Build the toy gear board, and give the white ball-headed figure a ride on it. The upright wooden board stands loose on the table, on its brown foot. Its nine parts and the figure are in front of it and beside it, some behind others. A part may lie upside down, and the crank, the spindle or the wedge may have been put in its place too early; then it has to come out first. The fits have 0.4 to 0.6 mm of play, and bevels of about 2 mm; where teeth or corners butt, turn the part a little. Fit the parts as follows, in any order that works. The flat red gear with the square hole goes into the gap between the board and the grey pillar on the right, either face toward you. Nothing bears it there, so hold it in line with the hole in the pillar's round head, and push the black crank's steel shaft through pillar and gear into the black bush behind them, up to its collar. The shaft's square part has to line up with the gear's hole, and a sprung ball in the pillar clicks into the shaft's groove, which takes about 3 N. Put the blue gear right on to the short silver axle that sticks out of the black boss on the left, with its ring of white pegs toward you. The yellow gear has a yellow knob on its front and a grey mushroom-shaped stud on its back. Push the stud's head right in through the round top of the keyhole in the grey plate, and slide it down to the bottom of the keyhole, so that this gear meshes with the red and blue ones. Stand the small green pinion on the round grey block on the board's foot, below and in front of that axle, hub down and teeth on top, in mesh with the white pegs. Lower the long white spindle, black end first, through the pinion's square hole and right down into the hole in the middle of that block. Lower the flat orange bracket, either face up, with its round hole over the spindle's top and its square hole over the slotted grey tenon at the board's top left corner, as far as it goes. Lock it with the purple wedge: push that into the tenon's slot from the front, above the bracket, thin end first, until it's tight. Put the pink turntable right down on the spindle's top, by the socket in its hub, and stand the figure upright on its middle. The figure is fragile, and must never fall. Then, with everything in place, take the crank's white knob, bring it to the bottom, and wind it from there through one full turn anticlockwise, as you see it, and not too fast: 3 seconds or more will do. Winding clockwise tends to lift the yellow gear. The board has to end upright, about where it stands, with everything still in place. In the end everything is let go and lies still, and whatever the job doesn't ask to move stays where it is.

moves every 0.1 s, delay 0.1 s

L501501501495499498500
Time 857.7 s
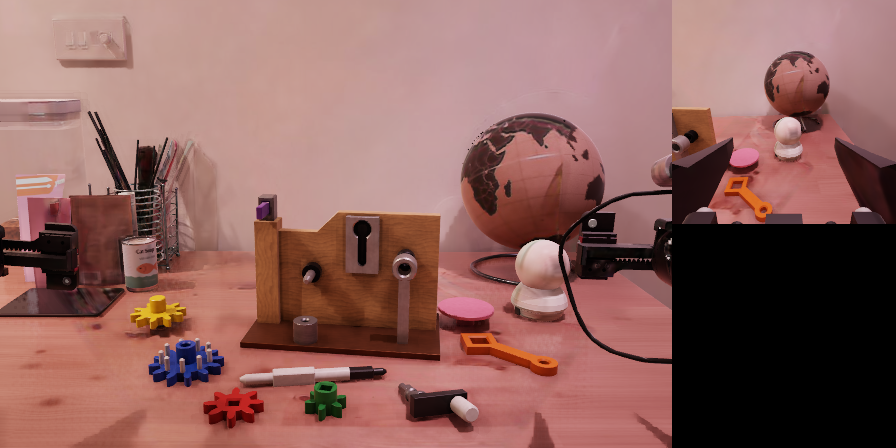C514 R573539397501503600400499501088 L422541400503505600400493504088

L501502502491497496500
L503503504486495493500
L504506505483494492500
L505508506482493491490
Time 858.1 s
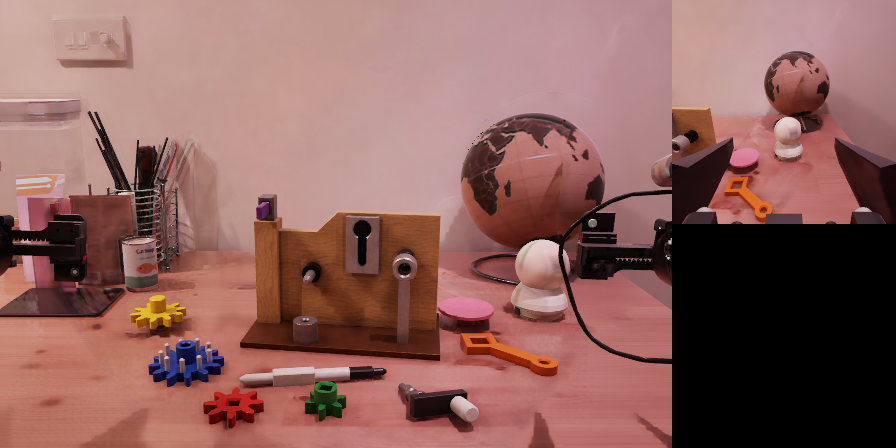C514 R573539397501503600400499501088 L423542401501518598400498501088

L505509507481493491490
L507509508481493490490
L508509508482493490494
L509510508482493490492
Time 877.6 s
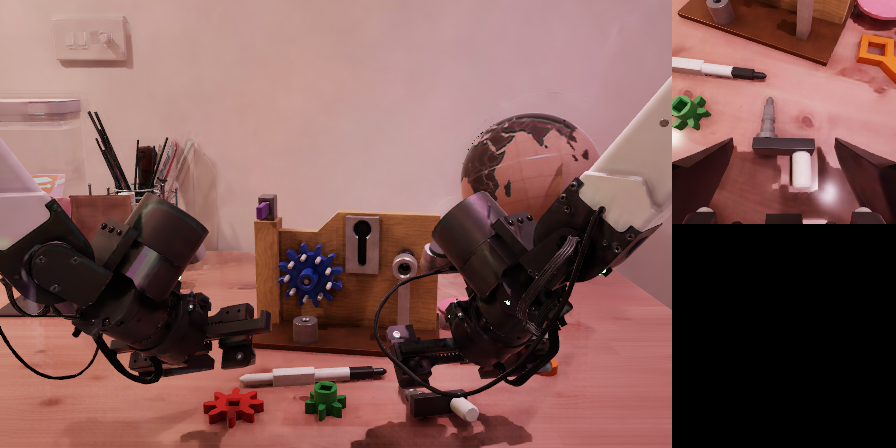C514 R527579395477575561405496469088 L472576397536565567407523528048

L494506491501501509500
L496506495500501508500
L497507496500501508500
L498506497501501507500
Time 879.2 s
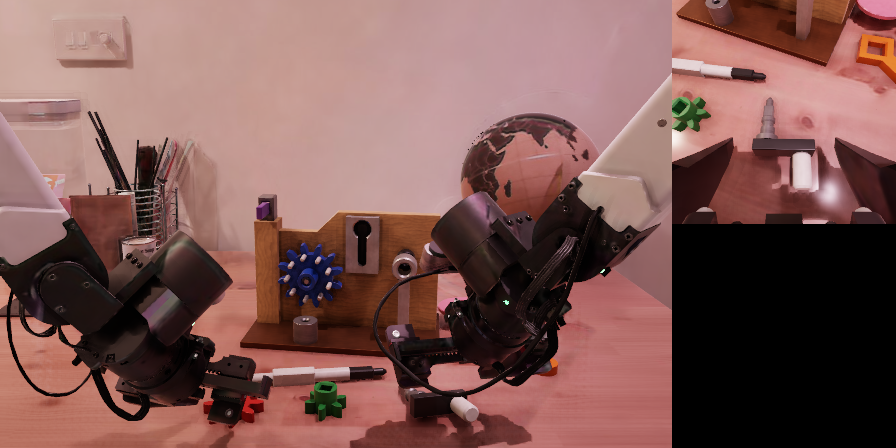C514 R527579396477575561405496470088 L469583391523571566406499534048

hold
hold
hold
hold
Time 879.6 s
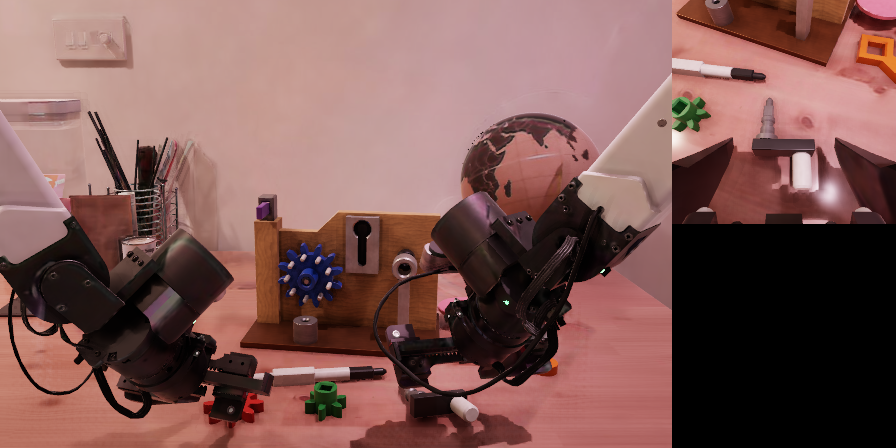C514 R527579396477575561405496470088 L469583391523571567406499534048

R499507500 L500507501
R498513500 L500512502
R498514500 L500512503
R498510501 L501509502
R498508502 L502507502
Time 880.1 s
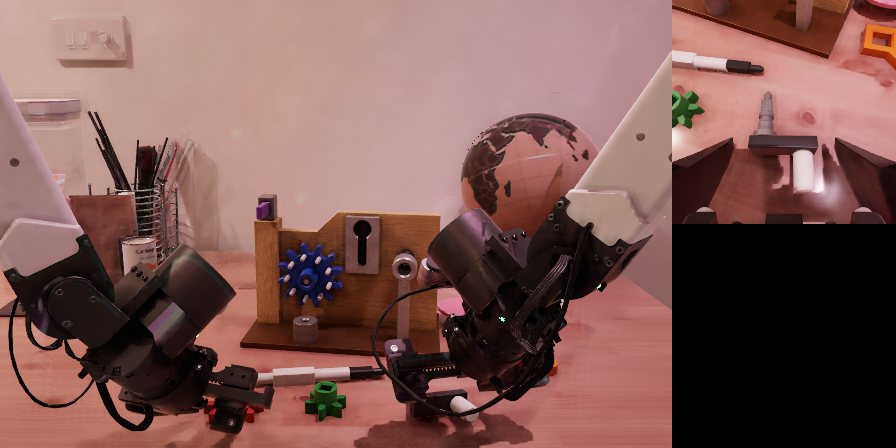C514 R527583396478576561405496470088 L469586392522571567406498533048

R499508501 L501507501
R499506501 L501506500
R500505501 L501503500
R499506501
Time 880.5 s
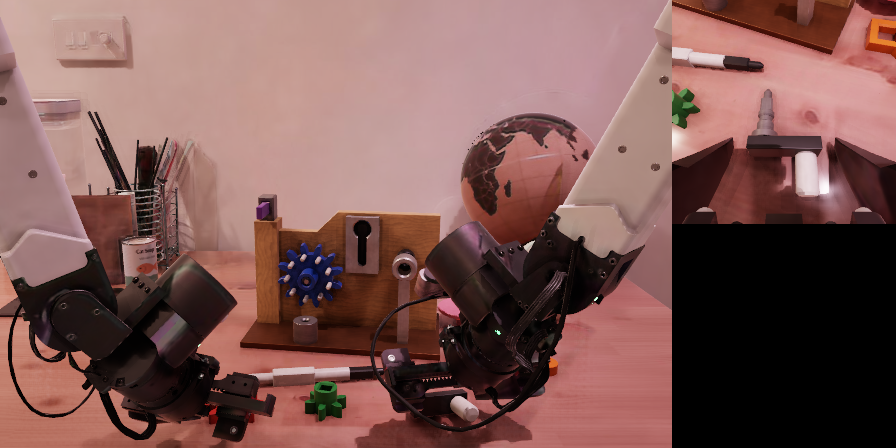C514 R526586397478575562405496470088 L469588392522571567406498533048

R499507500
R499505499 L501501499
R500502499
R500501499500500501460 L500501499499501499460
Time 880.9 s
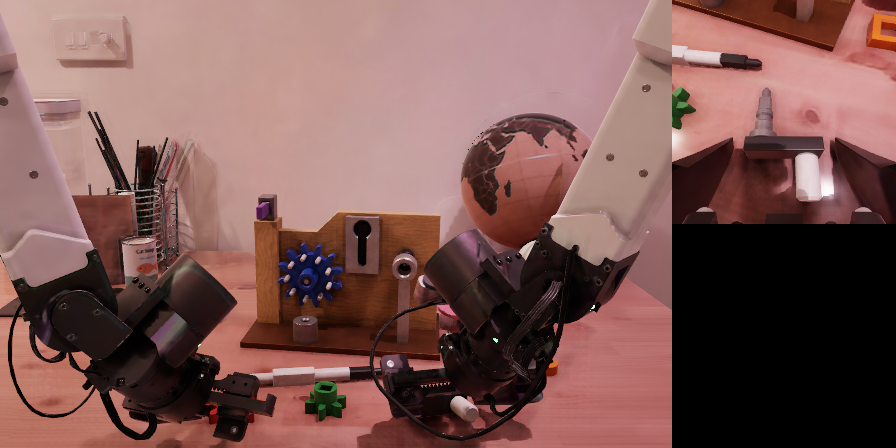C514 R526587397478575562404496471088 L469588392523571567406499533048

R500501498499500500460 L500501499499501499460
R500501498499499500460 L500501499499501500466
R500501498499499500460 L500501499500500500473
R500502498500499500460 L500501499500500500473
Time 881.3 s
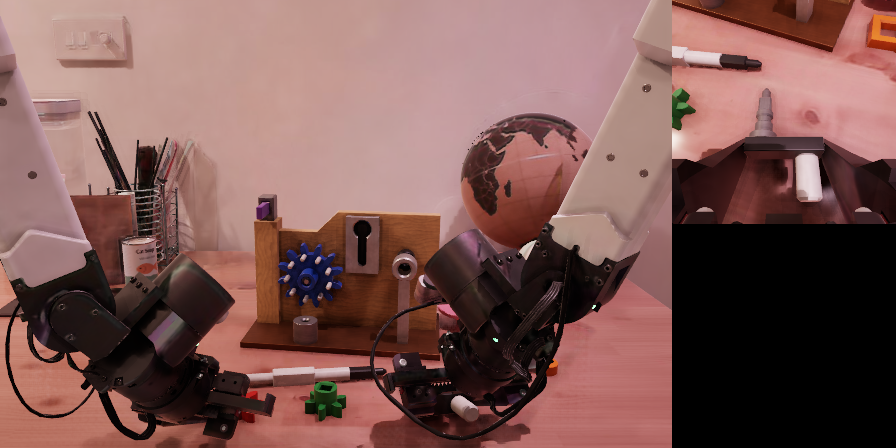C514 R526587397478575562404495471062 L470589392524571566406500534028

R500501499500499500460 L500500500500500500473
L499500500
L500501499
L500501500
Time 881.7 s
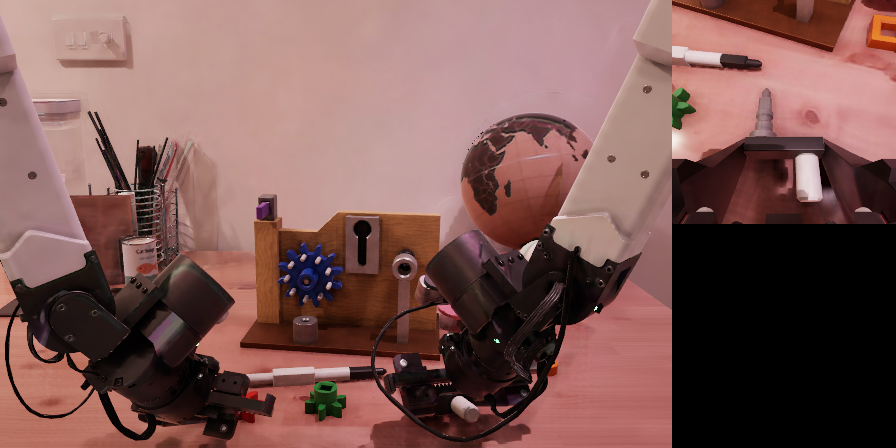C514 R526587397477575562405495471062 L470589392524571566406500534028

L500500500
hold
hold
R500492499499501502490 L500488500502502502490
R500484500499502504490 L501475501504503503490
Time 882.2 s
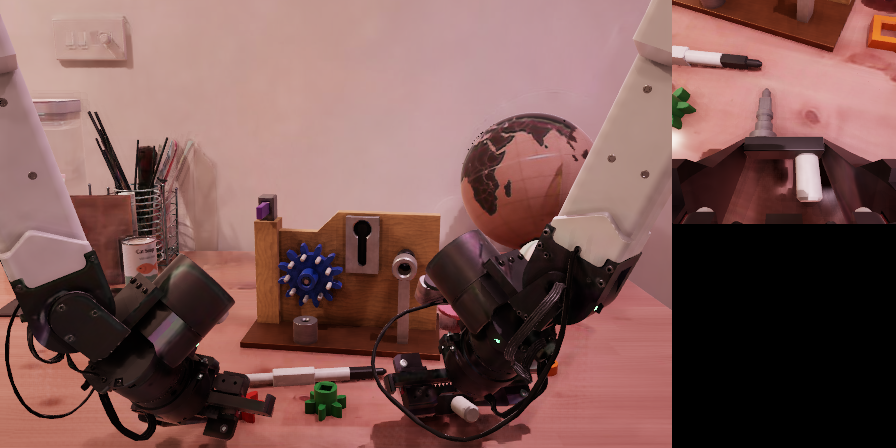C514 R526587397477575562405495470062 L469588392524571566406500534028

R498481503500505511490 L505466507509507506490
R495481508502507517490 L507465511513509510490
R493483509502508520490 L511467515515511512490
R492482511502508521490 L514468518516512512490
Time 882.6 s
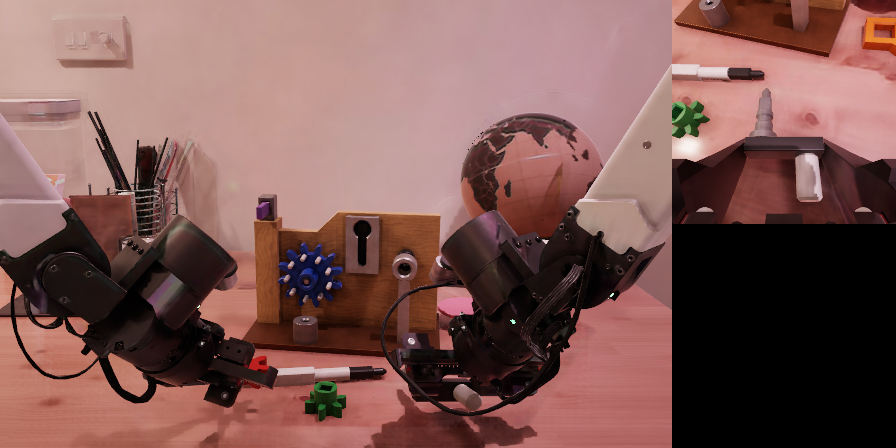C514 R526583397470573562405483475062 L472577394526566571410489543028

R491481513502508522490 L516470520517512512490
R491481514502508522490 L519470522518512511490
R490482514503508522490 L520471524518512510490
R490482514503509522490 L521472524518512510490
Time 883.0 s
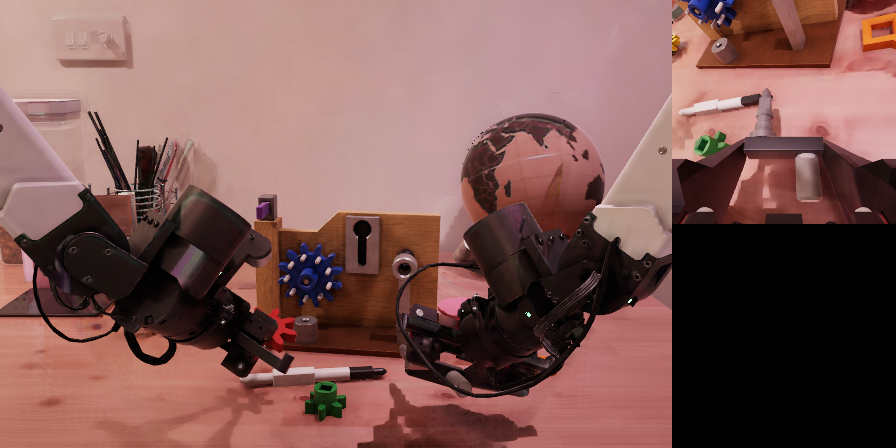C514 R524578400460565565410460484062 L478568400529556578422467553028

R491482515503509522490 L522473524517512510490
R491481516503508523490 L523474524517513510490
R491481516503508523490 L523475524517513509490
R491480515503508523490 L524476524517513509490
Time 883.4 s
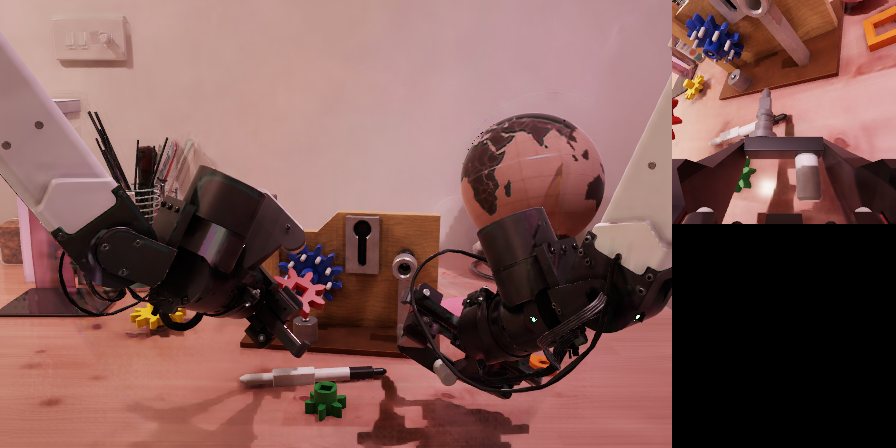C514 R522575404452554570421439492062 L485561409535544583437446555028

R492480516503508523490 L524476524517513509490
R493481516503508523490 L524477524518513509490
R493481516504508522490 L524478524518514509490
R493481517504509522490 L524478523518514509490
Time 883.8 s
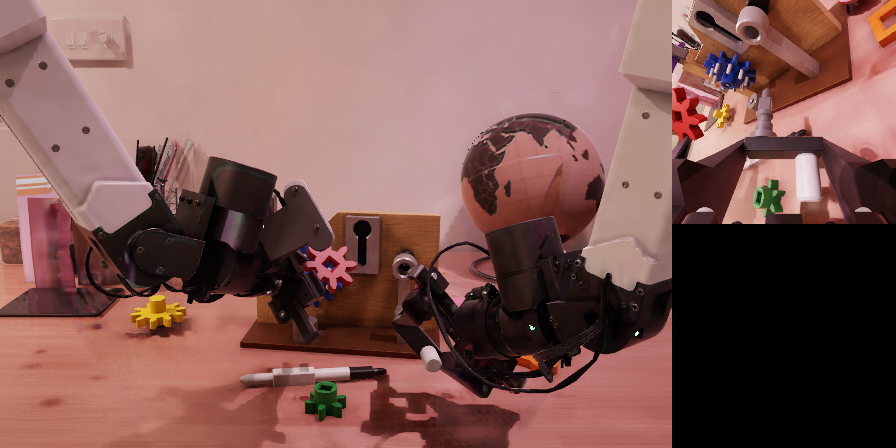C514 R520572408447541575438422499062 L493556417543534584454429553027

R494481518504509523490 L524479523517513510490
R495481519504509523490 L524481523517513510490
R497481520504509523490 L523482523517513510490
R499482521504509523490 L523483522517514510490
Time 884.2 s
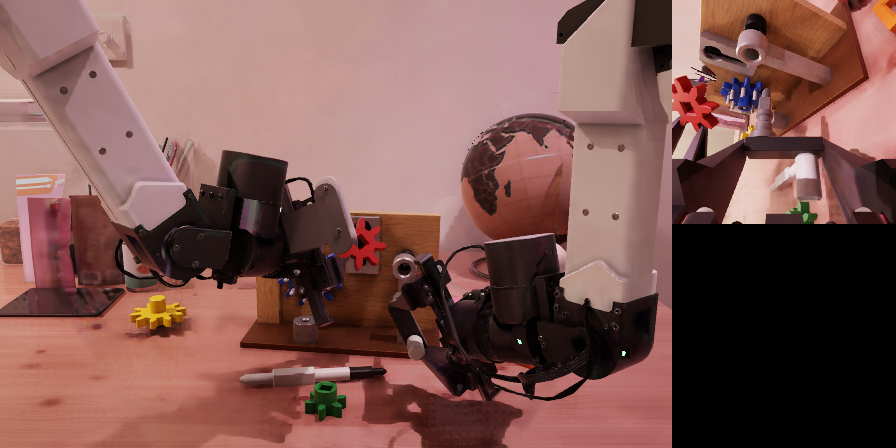C514 R518570413447528580458409503062 L502551425553524581472414544027

R501485514503506516490 L522484521517514509490
R501487507503503509490 L522486521517514509490
R500490503503502504490 L521488520517513510490
R500493502503501502490 L519489518517512509490
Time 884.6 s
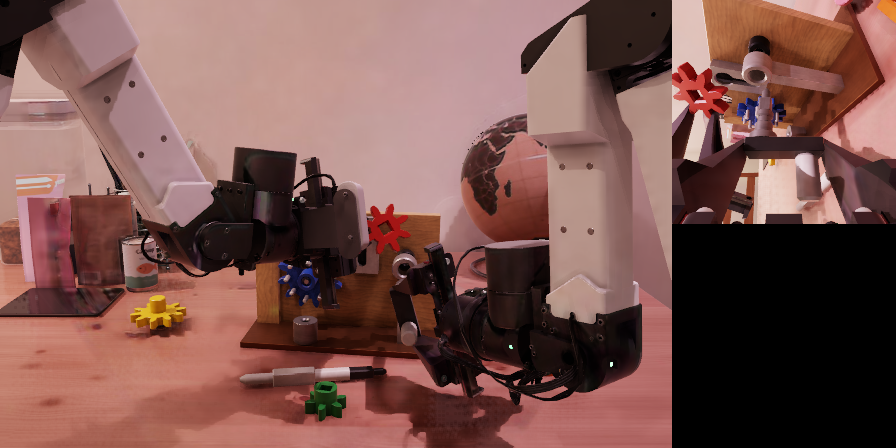C514 R518567417448519583473404505062 L510547433564517575490405530027

R501494502503501502490 L513492512512509506490
R500493502503501502490 L511494510510508505490
R500494501 L511494511510508505490
R501497501 L510497511509507505490
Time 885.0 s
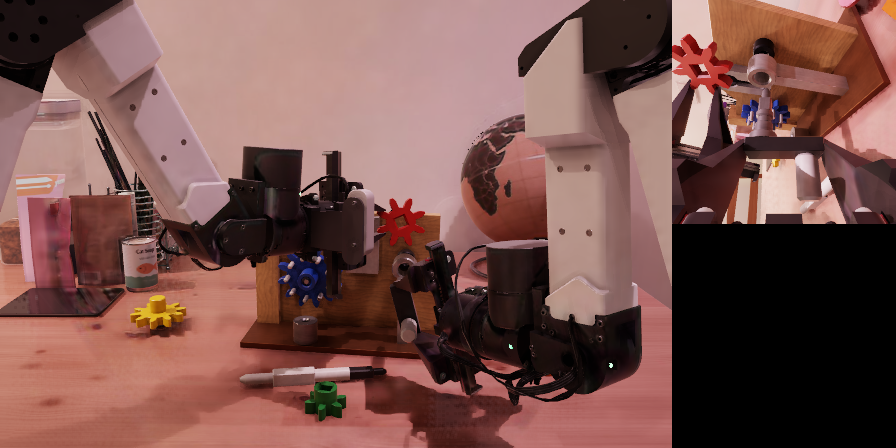C514 R518566417448516584474403503062 L515546438571513569502401516027

L507497508507506504490
L506499506507505504490
L505500506507505504490
L504501506507506504490
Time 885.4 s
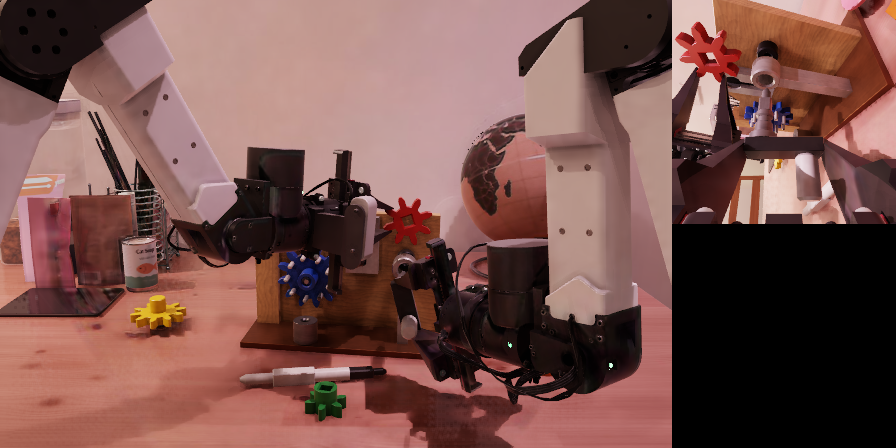C514 R518566418448515584475403502062 L517546441575512565509401507027

L504500506507506503490
L504500506507505503490
L504499504505503502490
L503497502503502500490
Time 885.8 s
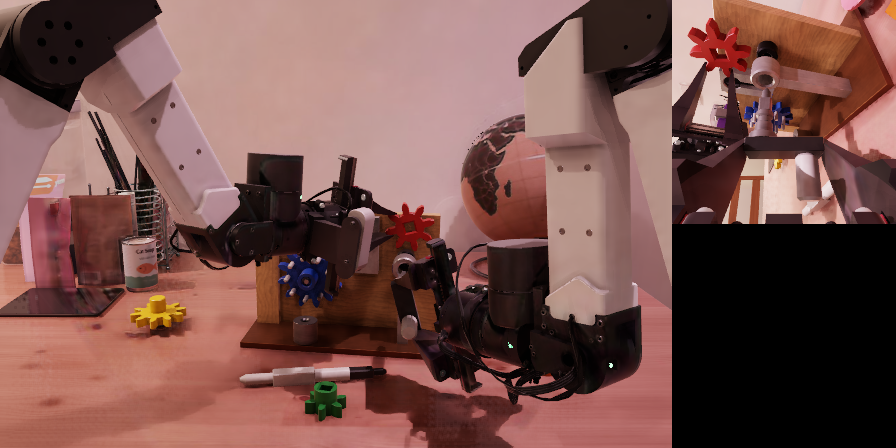C514 R518566418449515584475403502062 L518548443578511561514401500027

L502497501
L501498501
L501497501
L501497501
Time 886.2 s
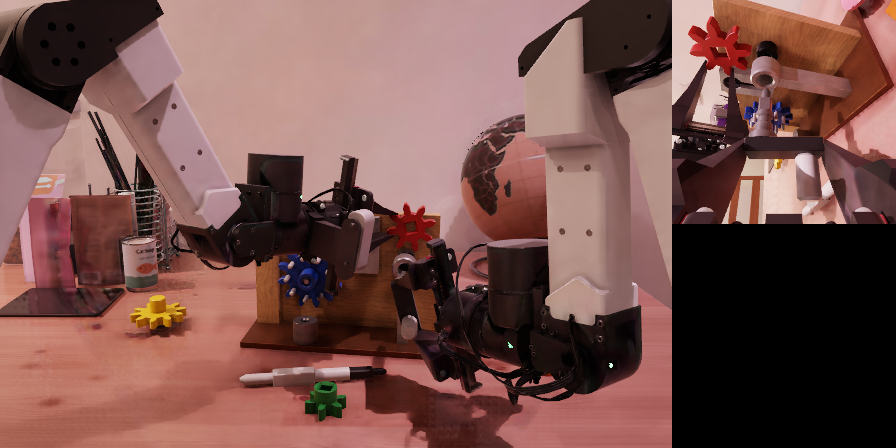C514 R518566418449515584475403502062 L518548443579511560515401498027

L501497501
hold
hold
hold
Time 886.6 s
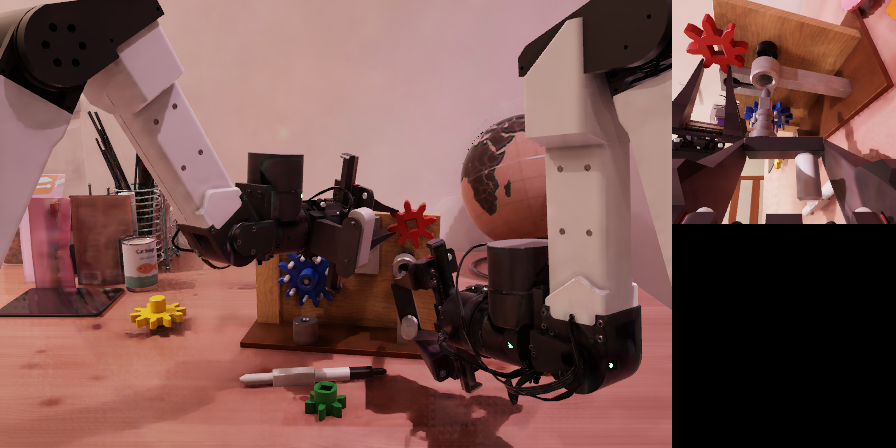C514 R518566418449515584475403502062 L519547443579510560514401498027

hold
R500500502 L499507498
R500500504 L498513496
R499499504 L497515497
R500501504 L498512499
R500501504 L499507502
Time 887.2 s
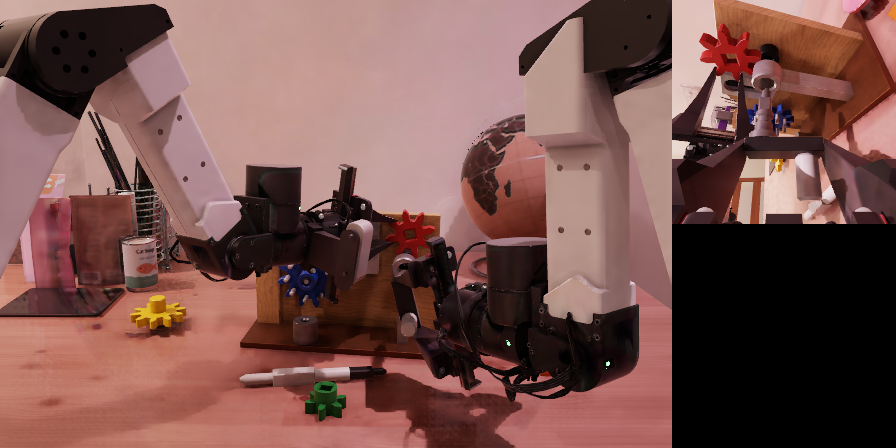C514 R519565419449515585475403502062 L518550443579509560513401497027

R499501504 L499507503
R499501504 L500505502
R499501504 L500504502
R499501504500499498490 L500505499
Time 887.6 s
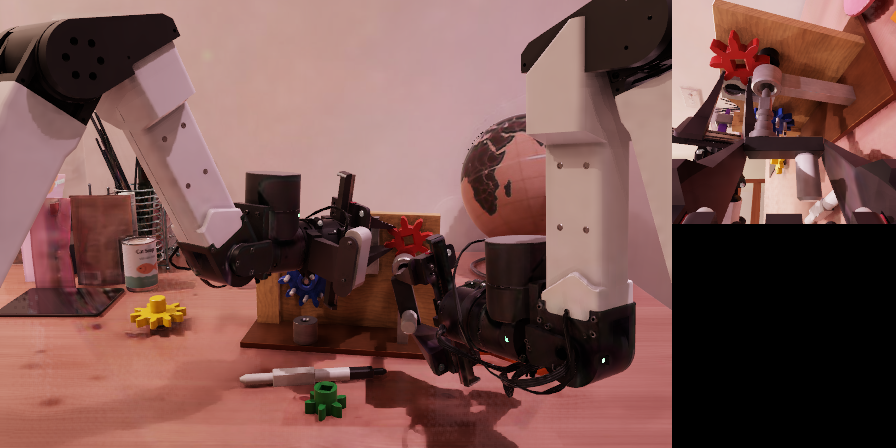C514 R519565421449515585475403502062 L518553444579509560514401498027

R499500504 L499507497
R501500506 L498512498
R501500507500499498490 L498517500
R500500505 L498514500
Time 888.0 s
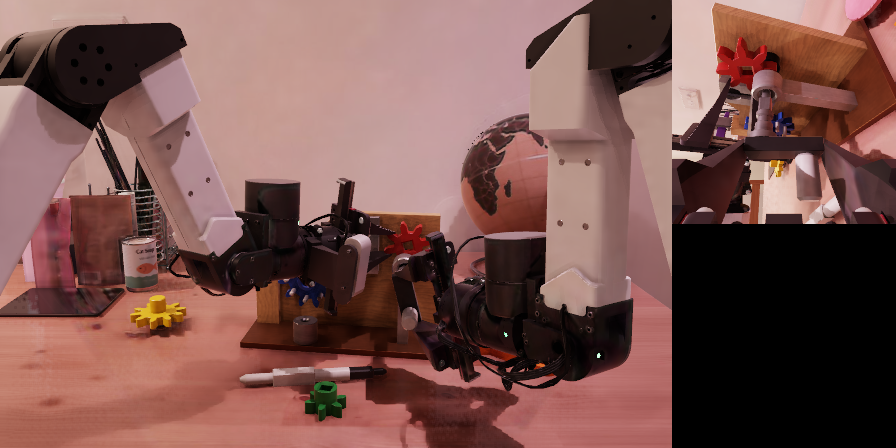C514 R519565423450515585474403502062 L518555443579509560513401497027

R499501504500499502490 L498511499
R499501505500499506490 L498510499
R499499504501499506490 L498510499
R500497505501500499490 L499506499
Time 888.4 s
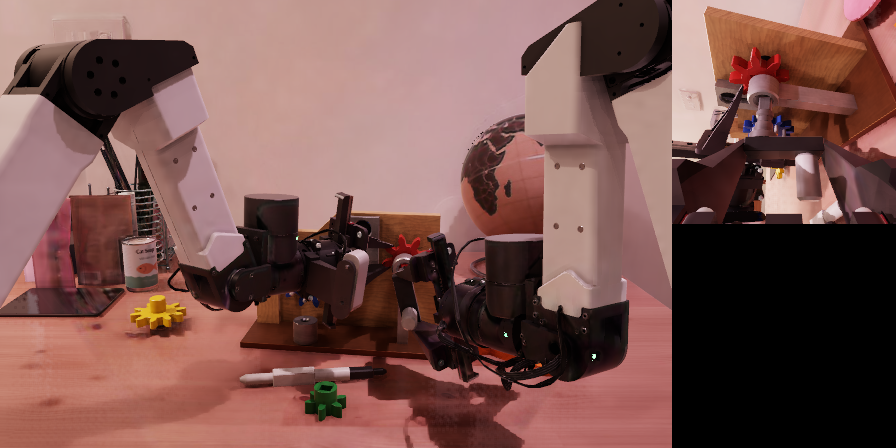C514 R519566424448514585477403502062 L517559444579509560513401497027

R501499506499500492490 L499502499
R501500507499500492490 L499502499
R501501507500500495490 L499502498
R500501507501499500490 L500502498
